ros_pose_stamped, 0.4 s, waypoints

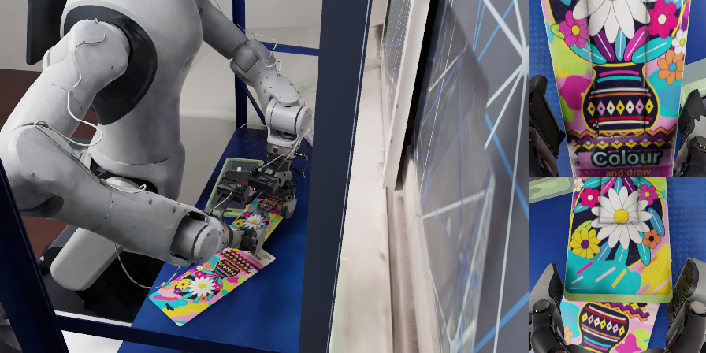R 282 -188 76, 24 79 -57, 96 -29 1, 96. L 315 -71 62, -14 -40 -91, -95 30 1, 100. Camera 490 -1023 803, -16 82 -55, 98 19 0
right_pose: {position: {x: 0.2818, y: -0.1883, z: 0.0756}, orientation: {x: -0.711, y: -0.529, z: -0.375, w: 0.275}}
right_gripper: {position: 0.0964}
left_pose: {position: {x: 0.3153, y: -0.0712, z: 0.0623}, orientation: {x: 0.578, y: -0.786, z: 0.124, w: 0.178}}
left_gripper: {position: 0.0997}

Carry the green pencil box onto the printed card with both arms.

right_pose: {position: {x: 0.2059, y: -0.3032, z: 0.0734}, orientation: {x: -0.770, y: -0.441, z: -0.402, w: 0.227}}
right_gripper: {position: 0.0738}
left_pose: {position: {x: 0.2673, y: -0.1977, z: 0.0646}, orientation: {x: 0.483, y: -0.848, z: 0.106, w: 0.190}}
left_gripper: {position: 0.0745}
